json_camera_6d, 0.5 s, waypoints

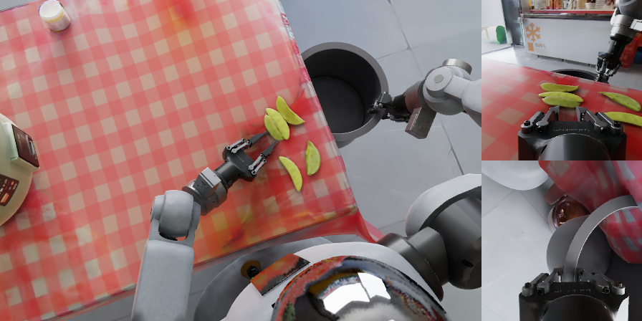R 328 -116 1409, -32 7 95, -87 -43 -26, 19. L 65 -50 1289, 67 -55 50, 70 70 -16, 29. Camera 1256, 0 -22 -98
{"right": {"position": [0.328, -0.116, 1.409], "rotation": [-0.387, 0.900, -0.200, -0.866, -0.430, -0.256], "gripper": 0.019}, "left": {"position": [0.065, -0.050, 1.289], "rotation": [0.260, -0.454, -0.852, 0.699, 0.697, -0.158], "gripper": 0.029}}

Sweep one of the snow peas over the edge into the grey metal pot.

{"right": {"position": [0.328, -0.116, 1.409], "rotation": [-0.387, 0.900, -0.201, -0.866, -0.429, -0.256], "gripper": 0.000}, "left": {"position": [0.076, -0.063, 1.293], "rotation": [0.268, -0.452, -0.851, 0.686, 0.710, -0.160], "gripper": 0.030}}
